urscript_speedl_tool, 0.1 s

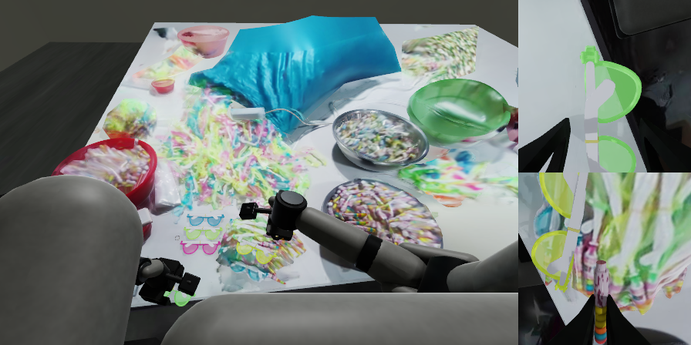R 51 645 380, -10 99 1, 18 1 98, 9. L -238 744 262, 16 99 -6, -26 -1 -96, 57. Base. Camera 757, 0 71 70, 100 0 0

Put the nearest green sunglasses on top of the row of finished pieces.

speedl(in_tool([-0.005, 0.009, 0.087, -0.02, 0.02, -0.01]), a=5) # right
rq_move(247) # right
speedl(in_tool([0.000, 0.000, 0.000, 0.00, 0.00, 0.00]), a=5) # left
rq_move(124) # left
set_base([0.000, 0.000, 0.00])
